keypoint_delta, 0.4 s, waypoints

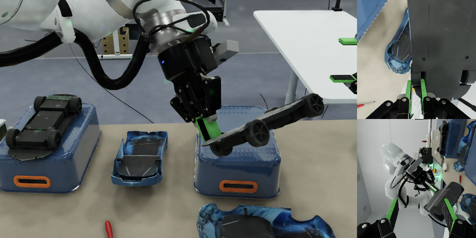R 321 267 668, -100 0 -2, 0 100 0, 76. L 56 349 533, 37 77 -52, 50 -64 -58, 17. Camera 571, 0 52 86, 100 0 0

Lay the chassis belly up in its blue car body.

R500500500500504500500495500 L554514474416554539439521530
